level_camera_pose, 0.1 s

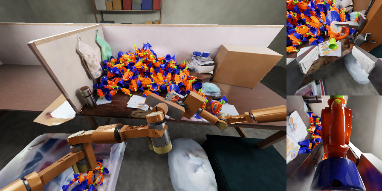R 192 402 458, -77 -16 62, 18 -98 -3, 30. L 131 369 372, 36 55 76, 86 13 -50, 59. Base. Camera 601, 0 66 76, 100 0 0
R548601364423484562518402497030 L533592343536555576586513450059 B500500500

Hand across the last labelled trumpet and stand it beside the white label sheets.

R549601365425484564523403503000
